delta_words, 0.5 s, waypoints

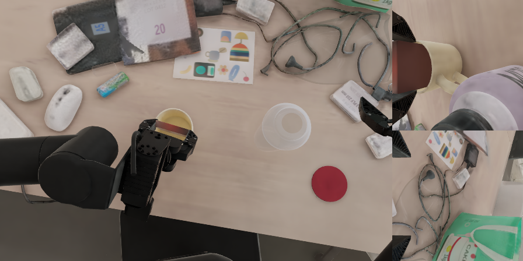R 385 624 204, -33 56 76, 91 -2 41, 108. L -55 704 121, 12 88 46, -95 -3 31, 76. Camera 807, 0 99 17, 100 0 0

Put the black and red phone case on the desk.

R left 97 up 34 near 110 tipaway 2 ccw 17 tipleft 3 L left 25 up 118 away 15 tipnear 5 ccw 6 tipright 5 close 15
